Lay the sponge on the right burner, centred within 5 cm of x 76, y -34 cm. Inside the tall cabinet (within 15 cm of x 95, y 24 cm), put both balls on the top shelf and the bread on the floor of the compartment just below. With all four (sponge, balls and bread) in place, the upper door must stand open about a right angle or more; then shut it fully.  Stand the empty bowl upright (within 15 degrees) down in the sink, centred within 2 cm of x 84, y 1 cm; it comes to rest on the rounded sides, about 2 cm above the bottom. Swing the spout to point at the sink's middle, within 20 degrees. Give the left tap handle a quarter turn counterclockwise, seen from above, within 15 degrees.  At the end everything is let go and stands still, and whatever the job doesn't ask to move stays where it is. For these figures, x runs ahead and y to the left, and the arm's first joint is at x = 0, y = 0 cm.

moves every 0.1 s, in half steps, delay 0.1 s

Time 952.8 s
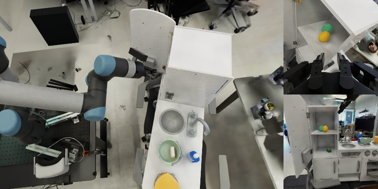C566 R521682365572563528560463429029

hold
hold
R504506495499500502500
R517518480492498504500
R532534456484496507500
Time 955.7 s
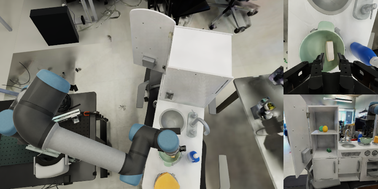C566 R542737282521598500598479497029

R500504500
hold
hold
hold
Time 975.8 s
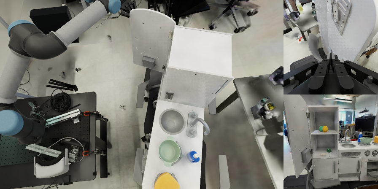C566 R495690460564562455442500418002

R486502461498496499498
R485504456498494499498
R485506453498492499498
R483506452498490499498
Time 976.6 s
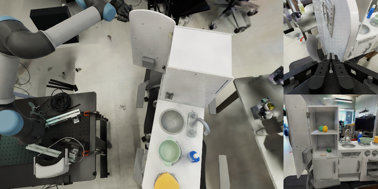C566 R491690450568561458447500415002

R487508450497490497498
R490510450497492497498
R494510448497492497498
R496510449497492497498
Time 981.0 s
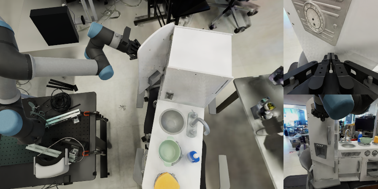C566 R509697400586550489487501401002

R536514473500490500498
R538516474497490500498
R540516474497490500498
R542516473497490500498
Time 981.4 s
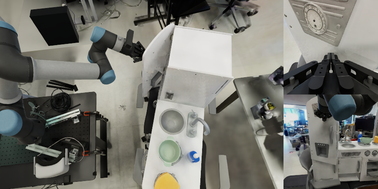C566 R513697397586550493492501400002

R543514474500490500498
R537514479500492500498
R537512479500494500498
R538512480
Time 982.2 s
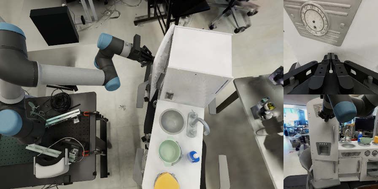C566 R522698392587550498498500400002

R537512484499494502498
R537512484499494502498
R534512487499494502498
R530512489
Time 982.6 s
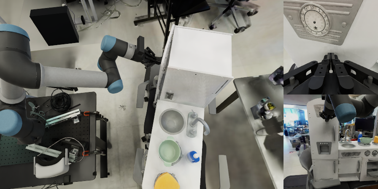C566 R527698390587549500500500400002

R523512491
R518512494
R488490492500500503498
R462468489502502504498
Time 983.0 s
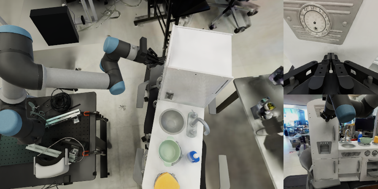C566 R530698389587549501501500400002

R444446458507516511517
R435430429514528517517
R433422403519540524524
R433420385522546527524
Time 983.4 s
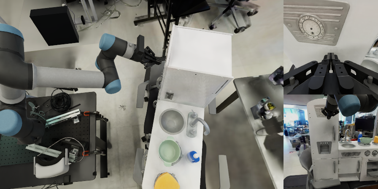C566 R524692386585552498496503400009

R435424382522548529511
R439428383521548528507
R455448411516536521500
R470466440510526513500
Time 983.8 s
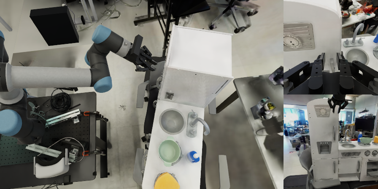C566 R516681371576564487474511404026

R483482464506514508500
R491492482502508504500
R496498489
R500500494
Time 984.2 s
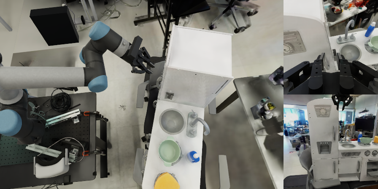C566 R514679367573566484468512406026

hold
hold
hold
hold
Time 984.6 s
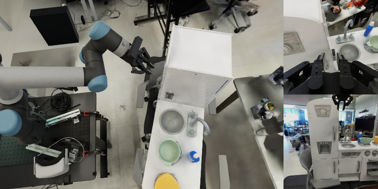C566 R514679366573567483467512406026

hold
R508510488503502503500
R528538455511512512500
R555580402522528524500
R579628339534548537500
R591672276547570550500
R574648308540560542500
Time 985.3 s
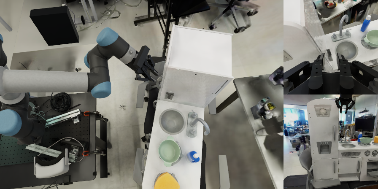C566 R520686356565573482457516411026

R562670269548574549500
R539626328535556535500
R528650288545572543500
R510664257551586548500
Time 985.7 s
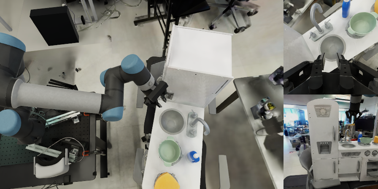C566 R528706328543588481429520433026

R504636298542572541500
R487642281546582545500
R473636288545582543500
R463626300544580540500
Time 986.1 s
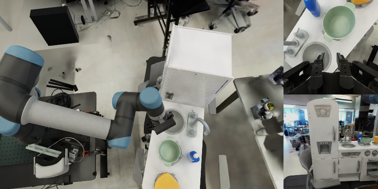C566 R529721304523596487410516459026

R464602338537566534500
R471572389525546524500
R482544435515528516500
R489526467508516509500
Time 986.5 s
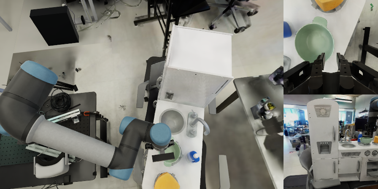C566 R525734283506600499401506490026

R495516485505508504500
R497512495
R498510499
R499508502
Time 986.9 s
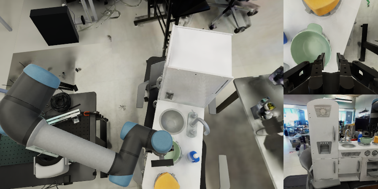C566 R524735281505600500400505493026

R499508502
R499506502
R499504502
hold
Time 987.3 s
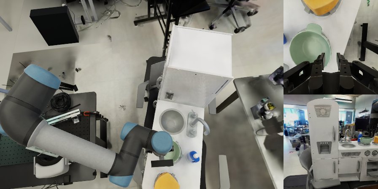C566 R524736281505600500400505494026

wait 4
R502510501
R502522501
R502534501
R502534501
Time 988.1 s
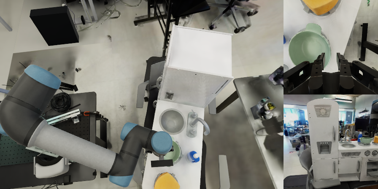C566 R524737281505600500400505494026

R502536501
R502538501
R502534501
R502532501
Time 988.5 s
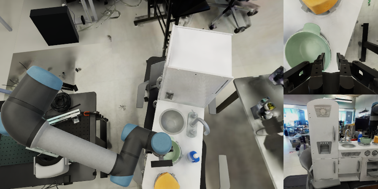C566 R524742281505600500400505494026

R502522501
R502514501
R500504503
R500498503
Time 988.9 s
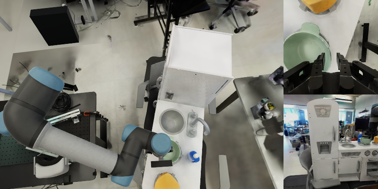C566 R525744281505600500400505494026

R500496503500500500474
R500496503500500500474
R500496500500500500474
R500496500
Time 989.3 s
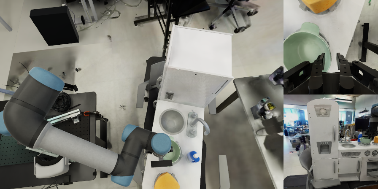C566 R525744281505600500400505494019

R500496500500500500488
R500496500500500500495
R500496500500500500495
R500496500500500500495
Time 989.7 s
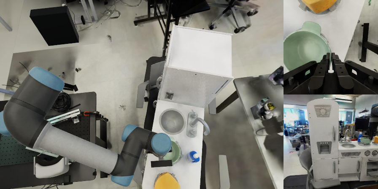C566 R525744281505600500400505494005

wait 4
R502472507500500497495
R503448515
R511428549495500493495
R518412578493500489495
R524404604492500488495
R528400621493500486495
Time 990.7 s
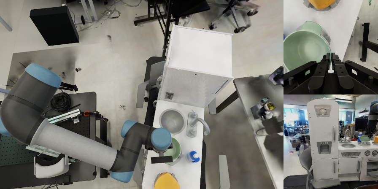C566 R525738286506600499400506493005

R528402624493500489495
R528406621495500490495
R520428591496500492495
R515448560497500495495
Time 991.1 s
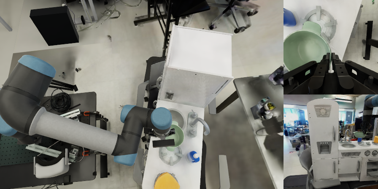C566 R529726302511599496401510493005

R508466533
R505478515
R505484507
R503486503
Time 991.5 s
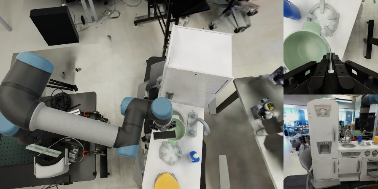C566 R529724306512599496401511493005

R504488501
R503490500
R501494498
hold
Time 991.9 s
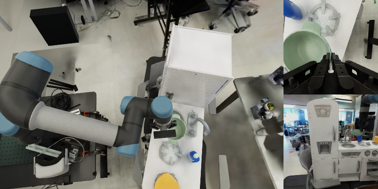C566 R530722306512599495401512493005

hold
hold
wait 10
R516566545502502501495
R538688632499508504495
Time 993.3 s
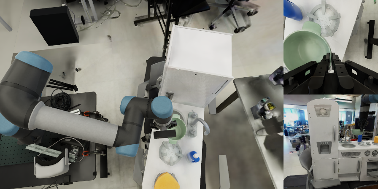C566 R530722306512599495401512493005

R537684629499508504495
R533724659499508504495
R520668619497506503495
R510618584
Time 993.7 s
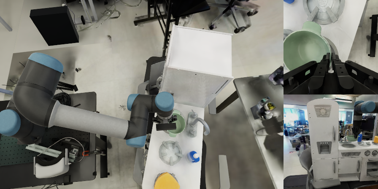C566 R534742320511599495401511496005

R504572551
R501540527
R500522513
R499512507
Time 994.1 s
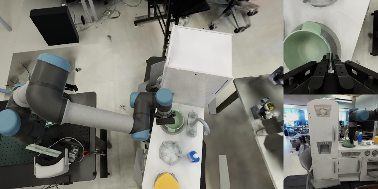C566 R535753328510599494401510497005

R499504502
hold
R501494496
R501494496
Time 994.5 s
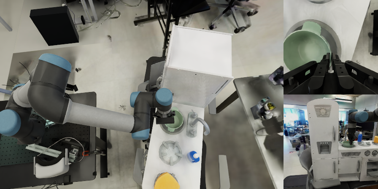C566 R535755329510599494401510497005

R501494496
R501494496
R501494496
R503494497
R501494498
R503494500
R502494501
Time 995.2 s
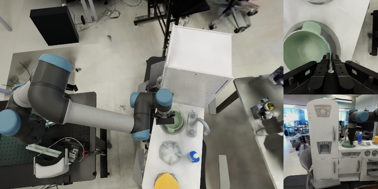C566 R535754328510599494400510497005

R502494501
R502496501
hold
hold
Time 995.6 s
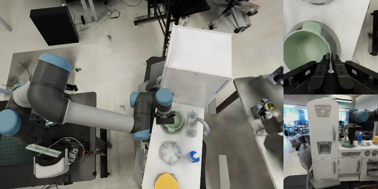C566 R535754328510599494401510497005

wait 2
R499514502500504500495
R500526503500506500495
R499538504500508500495
R497540503500508500495
R495540503500506500495
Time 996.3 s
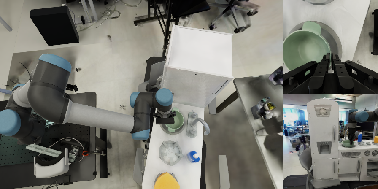C566 R536755328511599494401511499005

R495536503
R493530502500502503515
R494526500500502503515
R494522500500500503515
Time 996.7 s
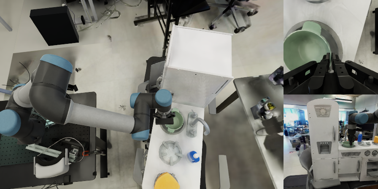C566 R536757328512599494401512501005

R494518500500500503515
R494516500
R494516500
R494516500
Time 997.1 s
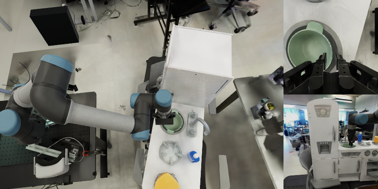C566 R536758328511599494401511501020

R496512502
R497508500
R499504502
hold
